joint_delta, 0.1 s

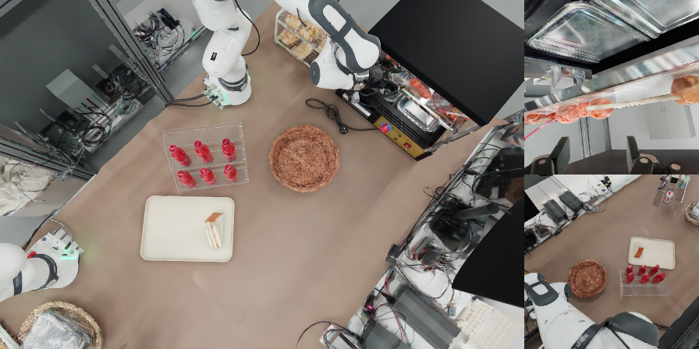R joints 19 -8 7 -140 129 149 46, 531 314 328, 60 72 -35, -73 67 13, 50. Camera 525 -410 1214, -14 16 -98, 75 67 0

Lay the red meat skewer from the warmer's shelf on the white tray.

R502496499492496506499499
